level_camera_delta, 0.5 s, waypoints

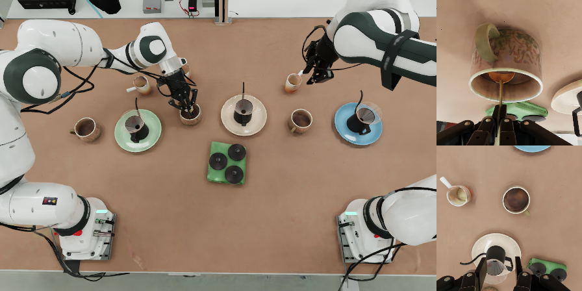R 290 727 511, -17 98 -4, 18 -1 -98, 40. L -123 956 498, 37 68 -64, 85 3 52, 6. Camera 1041, -1 94 35, 100 1 0

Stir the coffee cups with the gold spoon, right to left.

R500500500500500500499 L507504489503502498494
